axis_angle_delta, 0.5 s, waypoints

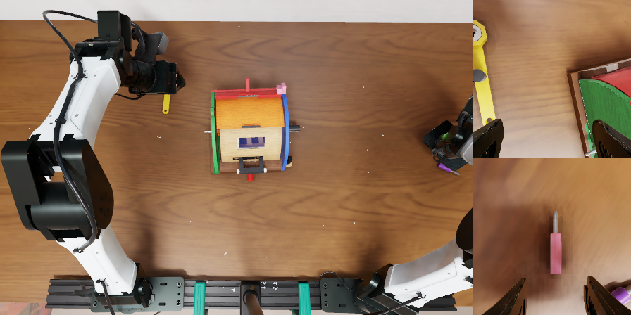R 348 -484 38, 28 -41 -87, -82 -57 0, 38. L 472 193 126, 35 -41 -84, -18 -91 37, 60. Camera 63 34 786, 32 0 -95, 1 -100 0

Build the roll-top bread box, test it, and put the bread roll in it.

right position: 0.7 -1.0 -2.1; rotation: -0.86 0.16 -0.49 0.2; gripper: 3.8
left position: 0.0 0.0 0.0; gripper: 6.0
